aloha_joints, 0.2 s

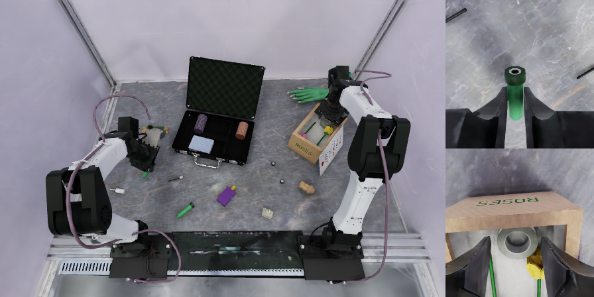R joints -4 118 95 -43 19 37, 459 -374 82, 35 -35 -87, -71 -71 0, 54. L joints 5 86 50 -37 10 30, 275 317 41, 29 -15 -95, -45 -89 0, 16. Camera -112 15 859, 49 3 -87, 1 -100 -3
[0.086, 1.508, 0.867, -0.645, 0.169, 0.527, 0.17, -0.073, 2.064, 1.655, -0.757, 0.334, 0.640, 0.59]

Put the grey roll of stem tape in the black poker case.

[0.086, 1.508, 0.867, -0.645, 0.169, 0.527, 0.00, -0.071, 2.066, 1.628, -0.738, 0.327, 0.625, 0.60]
